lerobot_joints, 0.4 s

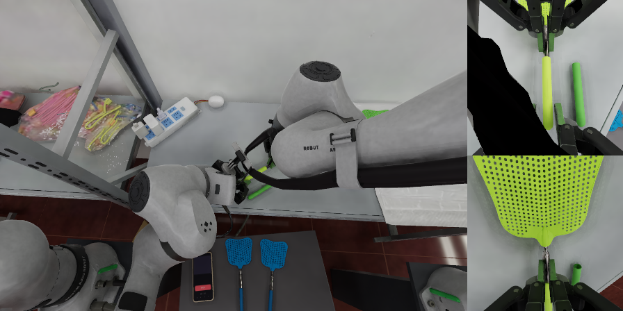R joints 62 25 -9 -124 22 148 91, 330 -13 38, -9 11 -99, -81 -58 1, 8. L joints 27 -71 -109 -153 -140 133 78, 271 75 37, 36 -51 -78, -80 -59 2, 27. Camera 66 71 654, 42 6 -91, 7 -100 -3
{"right_j1.pos": 61.6, "right_j2.pos": 25.0, "right_j3.pos": -8.7, "right_j4.pos": -123.9, "right_j5.pos": 22.4, "right_j6.pos": 148.5, "right_j7.pos": 91.0, "right_grip.pos": 9, "left_j1.pos": 26.7, "left_j2.pos": -70.7, "left_j3.pos": -109.1, "left_j4.pos": -152.6, "left_j5.pos": -140.3, "left_j6.pos": 132.8, "left_j7.pos": 78.1, "left_grip.pos": 30}

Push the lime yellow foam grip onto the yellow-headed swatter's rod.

{"right_j1.pos": 58.7, "right_j2.pos": 23.3, "right_j3.pos": -8.5, "right_j4.pos": -126.2, "right_j5.pos": 23.6, "right_j6.pos": 149.5, "right_j7.pos": 86.5, "right_grip.pos": 0, "left_j1.pos": 24.6, "left_j2.pos": -69.9, "left_j3.pos": -106.2, "left_j4.pos": -153.7, "left_j5.pos": -136.8, "left_j6.pos": 133.2, "left_j7.pos": 77.5, "left_grip.pos": 30}
